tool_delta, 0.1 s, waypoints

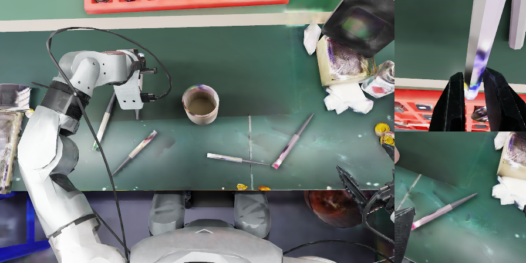R 267 510 10, -33 59 74, 91 0 41, 82. L -158 634 232, 6 92 38, -100 7 0, 12. Camera 701, -4 99 11, 100 4 0

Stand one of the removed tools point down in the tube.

R500500500 L497493495511494508488
